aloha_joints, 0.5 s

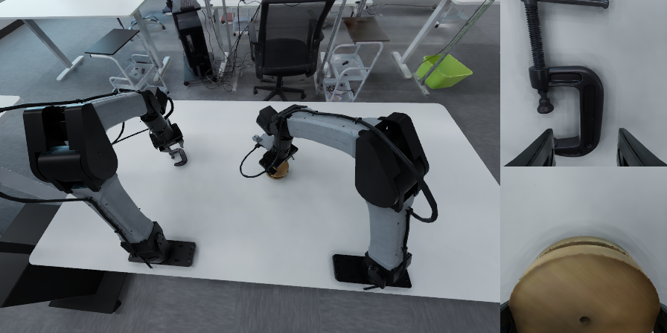R joints 40 124 95 -58 1 -11, 327 -40 37, 5 3 -100, 77 -64 2, 90. L joints 8 109 79 -54 0 -27, 368 360 57, 9 1 -100, 57 -82 4, 43. Camera -27 8 620, 50 8 -86, 8 -100 -4
[0.133, 1.909, 1.381, -0.950, -0.003, -0.470, 0.44, 0.693, 2.157, 1.660, -1.017, 0.009, -0.187, 0.92]

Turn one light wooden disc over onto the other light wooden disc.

[0.133, 1.909, 1.382, -0.950, -0.003, -0.470, 0.44, 0.692, 2.178, 1.663, -1.020, 0.007, -0.188, 0.81]
